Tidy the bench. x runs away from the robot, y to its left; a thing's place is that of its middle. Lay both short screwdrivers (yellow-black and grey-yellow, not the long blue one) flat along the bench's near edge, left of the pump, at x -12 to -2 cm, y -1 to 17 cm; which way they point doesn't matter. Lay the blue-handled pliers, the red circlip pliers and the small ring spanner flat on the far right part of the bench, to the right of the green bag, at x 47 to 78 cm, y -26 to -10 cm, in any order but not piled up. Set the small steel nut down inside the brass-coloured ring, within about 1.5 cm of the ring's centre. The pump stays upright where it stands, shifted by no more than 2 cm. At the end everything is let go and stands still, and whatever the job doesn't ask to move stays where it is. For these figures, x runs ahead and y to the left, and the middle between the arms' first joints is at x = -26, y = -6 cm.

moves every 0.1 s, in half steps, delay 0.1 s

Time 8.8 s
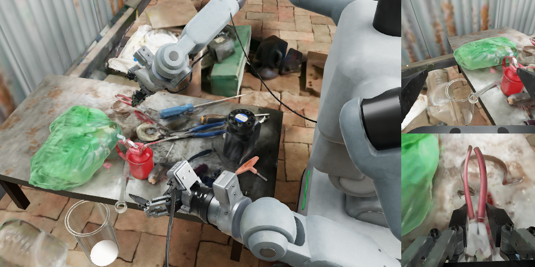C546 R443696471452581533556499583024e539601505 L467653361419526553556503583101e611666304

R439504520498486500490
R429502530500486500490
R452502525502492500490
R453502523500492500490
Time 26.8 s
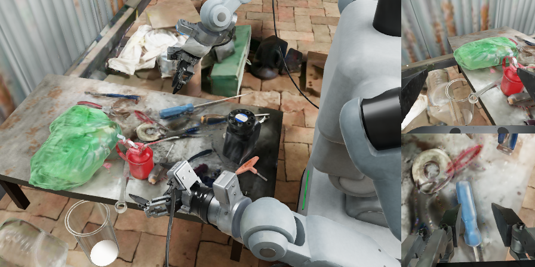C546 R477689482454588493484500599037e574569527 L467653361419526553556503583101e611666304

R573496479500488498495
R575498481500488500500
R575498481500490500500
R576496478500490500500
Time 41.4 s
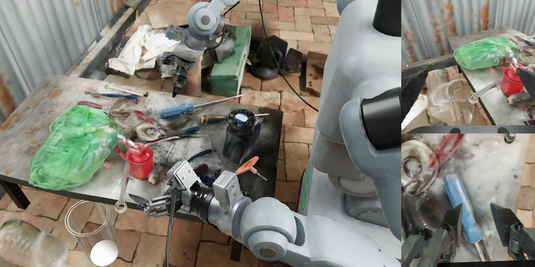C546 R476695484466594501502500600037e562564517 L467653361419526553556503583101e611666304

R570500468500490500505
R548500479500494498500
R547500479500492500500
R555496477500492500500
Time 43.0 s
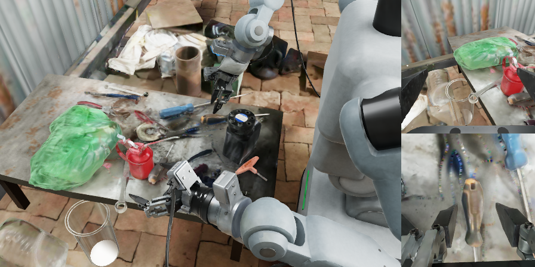C546 R510698468466594495486500599049e573563523 L467653361419526553556503583101e611666304

R511512497
R512512495500498500500
R511510497
R506504500
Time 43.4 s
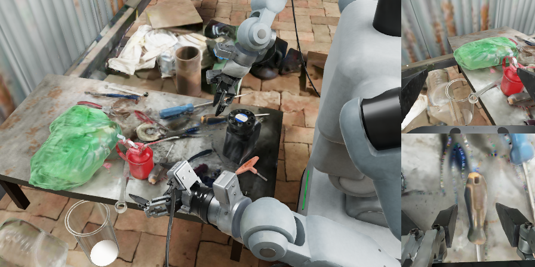C546 R512700467466594495485500599049e572564524 L467653361419526553556503583101e611666304

hold
hold
hold
R501530504500498500500
R500560508500496500500
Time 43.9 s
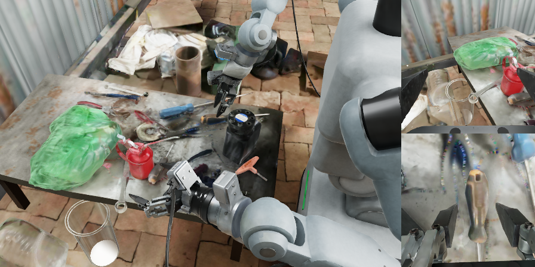C546 R513700466466594495484500599049e572564524 L467653361419526553556503583101e611666304

R504552507
R501534504
R496530499
R500524500500500500460
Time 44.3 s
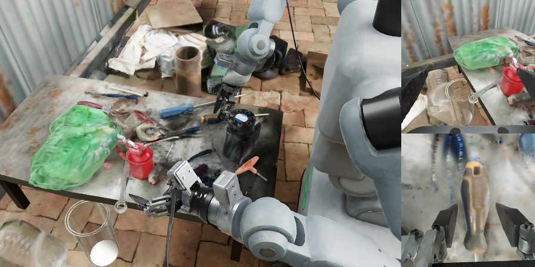C546 R513710467466594494483500598049e567570524 L467653361419526553556503583101e611666304

R500510500500500500460
R498500501500500500462
R498500501500500500474
R498500501500500500474
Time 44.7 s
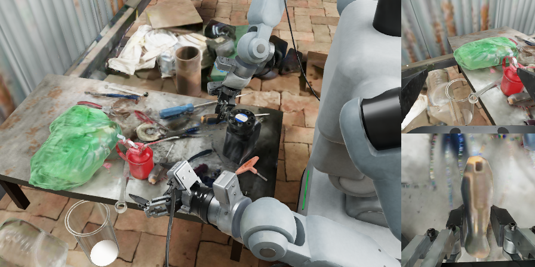C546 R513712467466594494483500598028e566571524 L467653361419526553556503583101e611666304

R498500501500500500474
R498492501
R498484500
R498440500
R500402498
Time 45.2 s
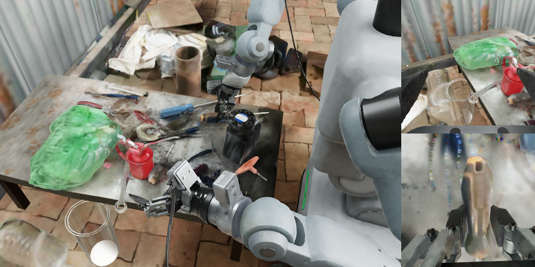C546 R513709468467594495483499598028e568569524 L467653361419526553556503583101e611666304

R493388494e581448514
R496398493e575460513
R497440495
R495476497
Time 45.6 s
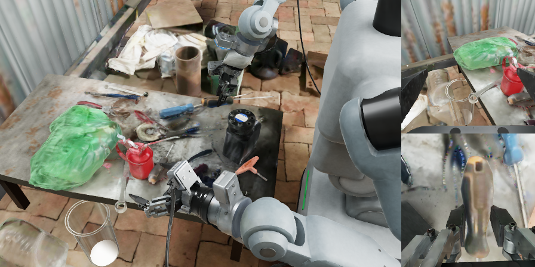C546 R513691468467594495483500598028e580560526 L467653361419526553556503583101e611666304

hold
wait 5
R505470472500490500490
R512442445500480500490
R511422422498472501490
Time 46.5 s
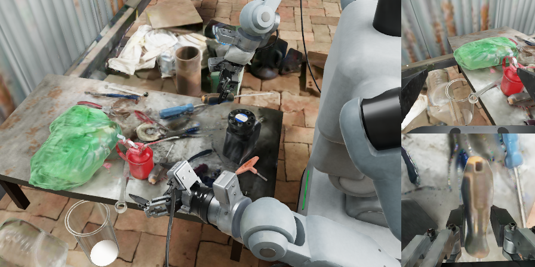C546 R514686465467594493479500598028e583558525 L467653361419526553556503583101e611666304

R514420417498470501490
R516422411498468501490
R519428408500466502490e505438448
R519452416500470502490e494442443
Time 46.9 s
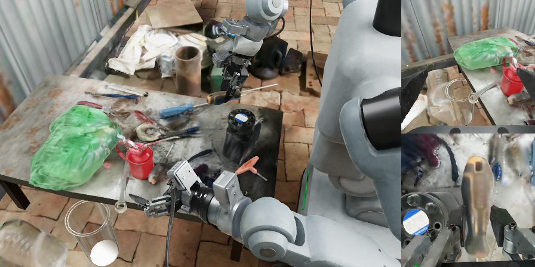C546 R517671448470594485459502591028e585549519 L467653361419526553556503583101e611666304

R518472428500476500490
R520484435499480498490
R511488455500486500490
R509496463500490500490e490468456
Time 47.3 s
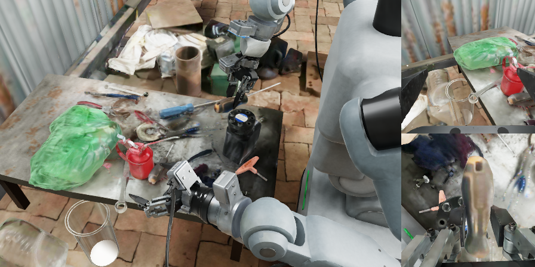C546 R521665435473594480445502584028e583542511 L467653361419526553556503583101e611666304

R511502464498490500490e490466450
R510506469500492500490
R508506477500494500490
R508504477
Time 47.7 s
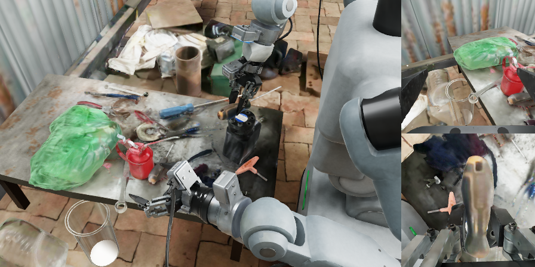C546 R523665428474594478440502580028e581537504 L467653361419526553556503583101e611666304

R509504482500496500490e493484471
R508504483500494500490e496480468
R505504487
R503504488500496500490
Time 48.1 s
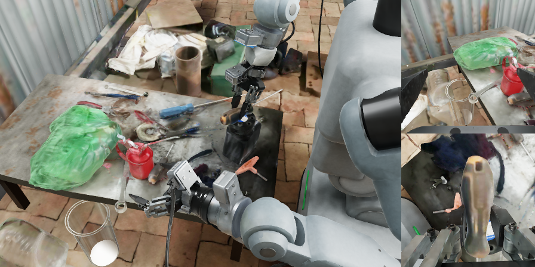C546 R525666423475594476437503578028e579534499 L467653361419526553556503583101e611666304

R505502487
R503502488
R501502494
hold
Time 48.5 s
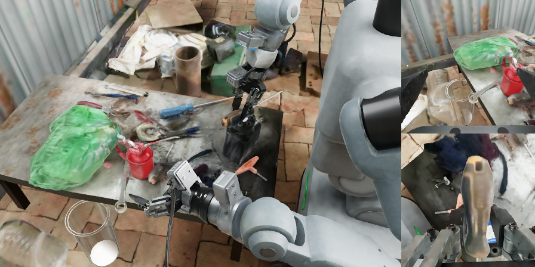C546 R525666421475594476436502577028e578534497 L467653361419526553556503583101e611666304

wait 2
R513514474500492498490
R523526448500486498490
R526526447500488498490
R529528450498488500490
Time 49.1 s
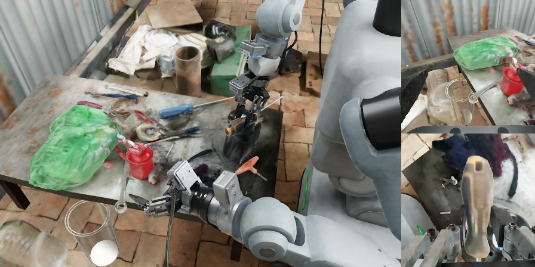C546 R528669415477594475432503573028e572535493 L467653361419526553556503583101e611666304

R533532449498484500490e438536493
R540538446500480498490e427550496
R528524462499488498490
R526526463498488500490
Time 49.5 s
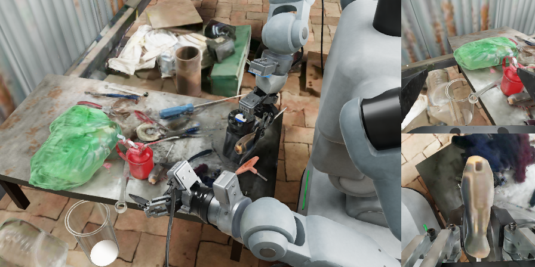C546 R534675406480594472425503566028e561540490 L467653361419526553556503583101e611666304

R529536460498484500490e438550491
R541546452499480498490e424570491
R529530468499488498490
R521530464499486498490
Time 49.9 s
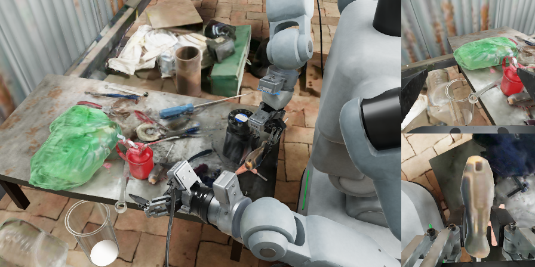C546 R539682398483594470419504558028e550550488 L467653361419526553556503583101e611666304

R517540455500480500490e439570487
R526550447500476498490e429592487
R517530463499486498490
R512534470498488500490
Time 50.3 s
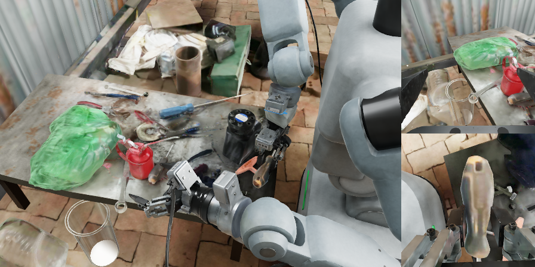C546 R544689390488594468412504547028e540562484 L467653361419526553556503583101e611666304

R508550469498484501490e457582491
R516562469500482498490e452602494
R512542478501490496490
R503534486
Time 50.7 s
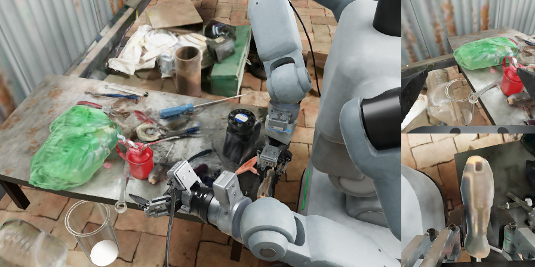C546 R546698385491594467407505537028e533576482 L467653361419526553556503583101e611666304

R499536496e485562511
R502540499e487572519
R503532497
R501524496498498500490
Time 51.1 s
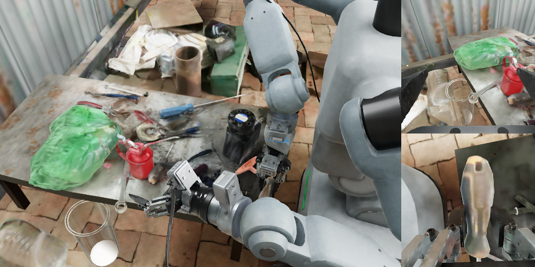C546 R546705384492594467407505536028e530586483 L467653361419526553556503583101e611666304

R500520500e497538512
R502512500e499536514
R500510498
R497512497
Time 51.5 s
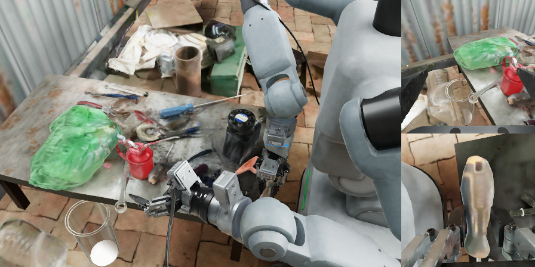C546 R547709384493594466406505535028e529592484 L467653361419526553556503583101e611666304

R498516500
R500518500e499530506
R500512500e500530508
R500504500500502500517
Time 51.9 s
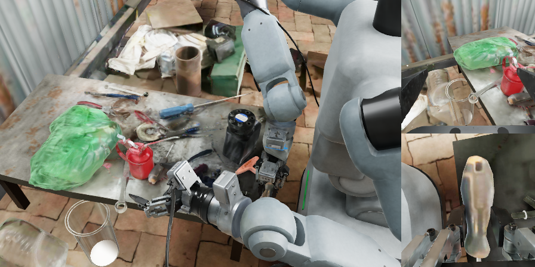C546 R546711383492594466406505535028e529595484 L467653361419526553556503583101e611666304

R498498500500500500517
R500498498500500500515
R500500500500500500505
hold
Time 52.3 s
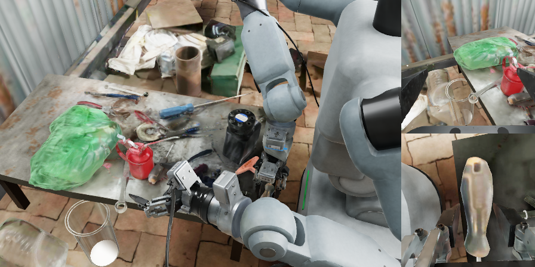C546 R546711383492594466407505535043e529597485 L467653361419526553556503583101e611666304

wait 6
R500484500
R500466500
R499442498
R498432500
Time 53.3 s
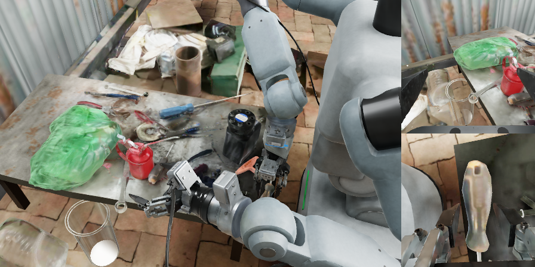C546 R546707383493594467407505535043e530594486 L467653361419526553556503583101e611666304

R482436514504500501500
R468446531508500500500
R453476542512502501490e520426503
R443504548514504501490e515432489
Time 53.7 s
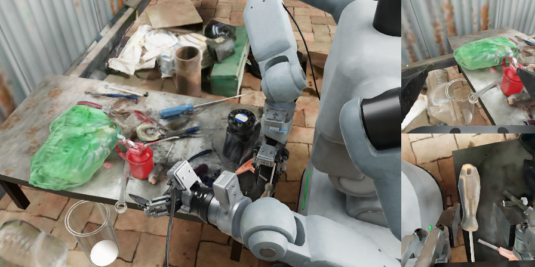C546 R543696387493595470407505535042e533584489 L467653361419526553556503583101e611666304

R454516544512504501492
R457518539510502500491
R464518536510502500493e506468483
R463516534508504500495e506460475
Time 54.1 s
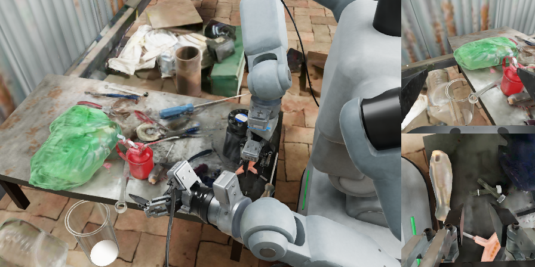C546 R536698394493597477407502536032e535577489 L467653361419526553556503583101e611666304

R470514530508502500500
R476518521506502501500
R487518511
R494518507e497492479
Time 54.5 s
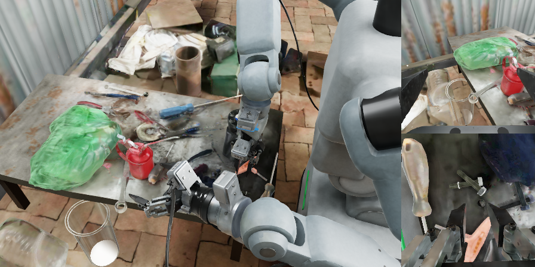C546 R530701400493598482408500538027e535572486 L467653361419526553556503583101e611666304

R495516505502500499500e496488476
R492514508
R490514508
R494516507
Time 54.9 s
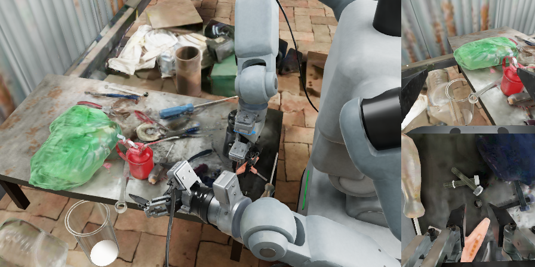C546 R529704401493598483408500538027e535571483 L467653361419526553556503583101e611666304

R497512503502502500500
R500506502e498498491
hold
hold
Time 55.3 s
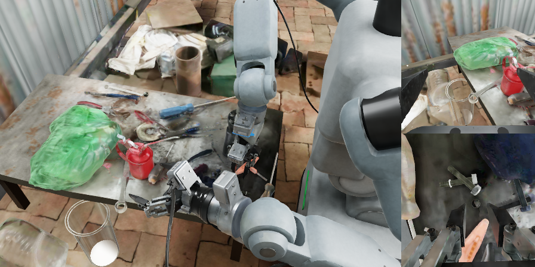C546 R528707402493598484408499539027e534572482 L467653361419526553556503583101e611666304

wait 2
R500516502
R500534502
R501536502
R500528502
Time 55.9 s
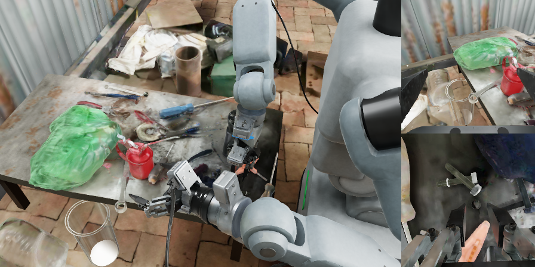C546 R528710402493598484408499539027e533574481 L467653361419526553556503583101e611666304

R498514500500500500473
R498506500500500500473e497514505
R498502500500498500483e499510506
R498502500500500500490
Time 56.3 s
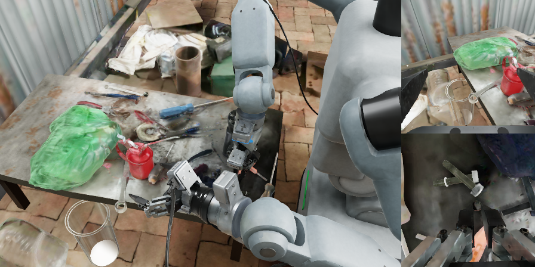C546 R528713402493598484408500539011e532577481 L467653361419526553556503583101e611666304

R498500500500500500490
R498500500500500500490
R498492500
R500484500
R498462500
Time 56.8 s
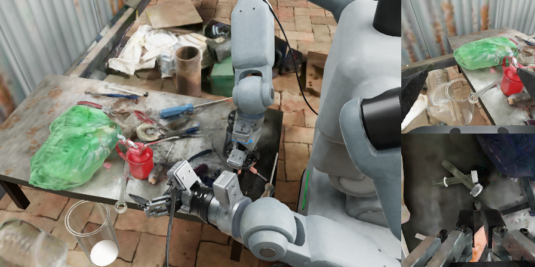C546 R528713402493599484408500538011e532577481 L467653361419526553556503583101e611666304

R502444499
R500442498
R502450499
R502472499
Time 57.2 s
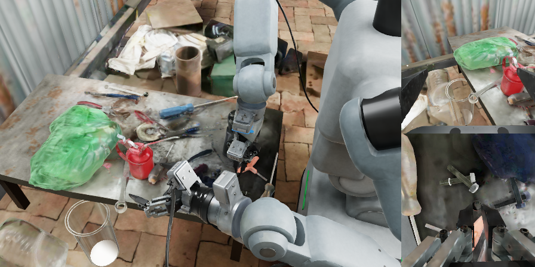C546 R528703402493598484408500539011e535570483 L467653361419526553556503583101e611666304

R500488498e506482493
R504496499e502488492
R502498500
hold
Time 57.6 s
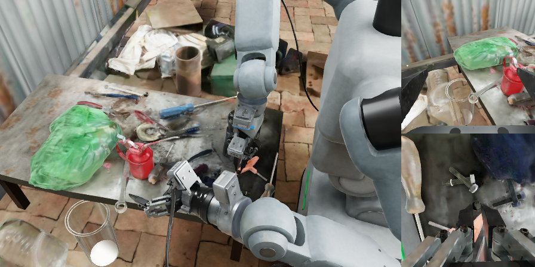C546 R527701402493598484408500538011e537567483 L467653361419526553556503583101e611666304

hold
R478488515
R454474528
R438470532499500504490
R438472532e528454505
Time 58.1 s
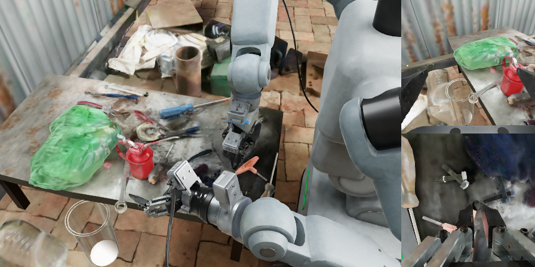C546 R523698405494598484407500537012e539565486 L467653361419526553556503583101e611666304

R440474535498502501490e528448495
R428470542
R452480529
R453484530500504502490e516474496
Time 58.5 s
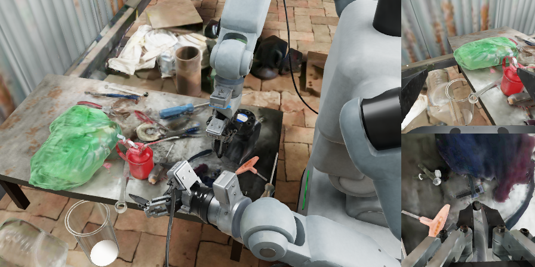C546 R512693412493598483407500537012e543558487 L467653361419526553556503583101e611666304

R448484536498504501490e516472492
R430480549499506504490
R451486533
R454490534500506502490
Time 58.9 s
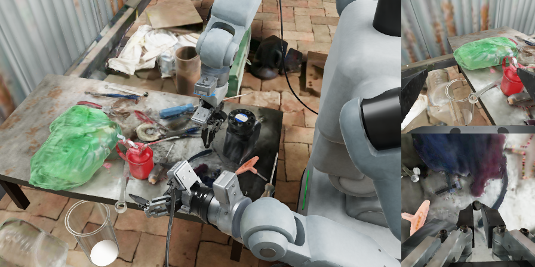C546 R503690418492598481408500539012e546554488 L467653361419526553556503583101e611666304

R452492546498508501490e510490502
R440492557498512501490e511490505
R456494543501508502490
R457496539499508504490
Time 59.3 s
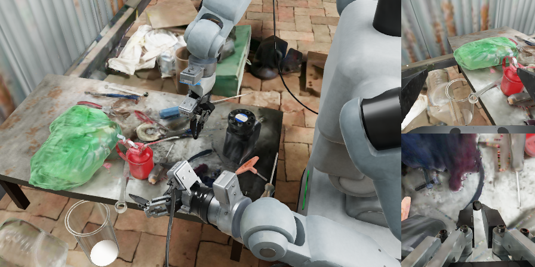C546 R496689425491598481410501544012e547553489 L467653361419526553556503583101e611666304

R453498546498510501490
R444500560498514501490
R461502540498508501490
R458504535498506501490
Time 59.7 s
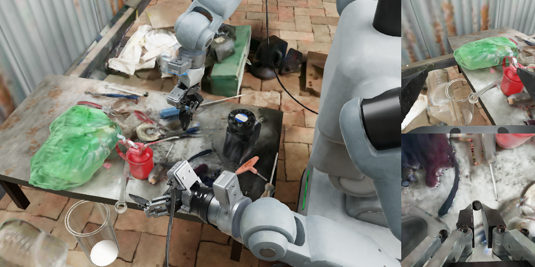C546 R486688435489597480413500550012e548555492 L467653361419526553556503583101e611666304

R450508537e489512495
R434510550500506502490e485516494
R454506536
R455510532
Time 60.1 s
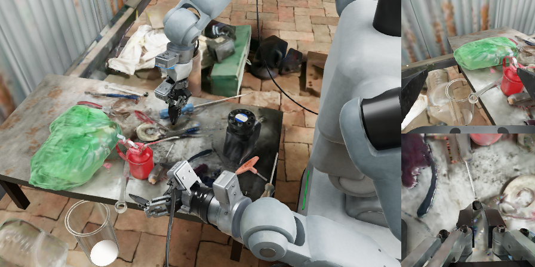C546 R477690442488597480415500552012e546558492 L467653361419526553556503583101e611666304

R446516534
R434520543500504502490
R453512532
R456520526
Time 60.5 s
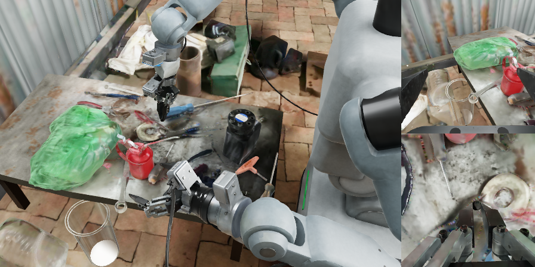C546 R468692449487597479416500553012e542563492 L467653361419526553556503583101e611666304

R452534527
R446540536e472560503
R460526527e483546510
R477528511
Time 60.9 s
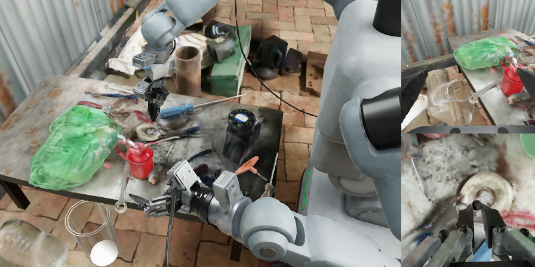C546 R460698454487597480415500553012e538570491 L467653361419526553556503583101e611666304

R487534503
R493540504
R493532504
R492524506
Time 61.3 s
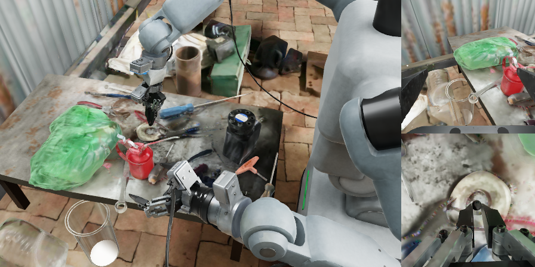C546 R457704455487597479416500554012e536576492 L467653361419526553556503583101e611666304

R493520504e497526512
R495518505e499524514
R498516500
R498514501
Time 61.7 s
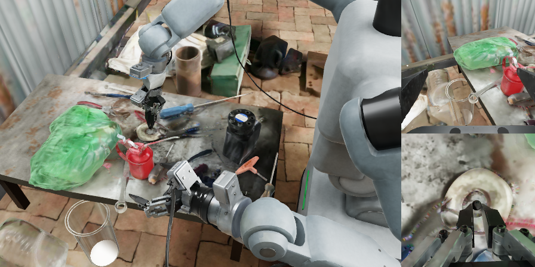C546 R457708456487597479416500554012e535581493 L467653361419526553556503583101e611666304

R498514501
R496510501
R496506501502500500514
R496502501502500500512
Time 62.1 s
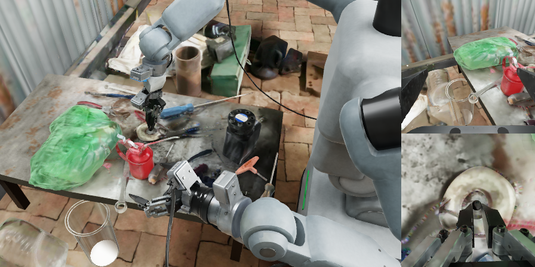C546 R457711455487597479416500554012e535583493 L467653361419526553556503583101e611666304

R498500501500500500510e502506509
Re504506509
hold
hold
